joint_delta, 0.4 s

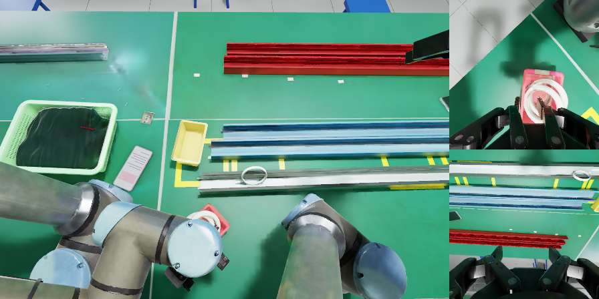R joints 45 -128 110 -96 -71 -42, 375 -387 440, 50 -2 -87, -2 100 -4, 88. L joints -15 -114 145 -121 -90 -61, 61 40 97, 0 1 -100, 68 73 1, 36. Camera 71 2 747, 38 -2 -93, -2 -100 2

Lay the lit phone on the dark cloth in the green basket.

L510482491523499479552
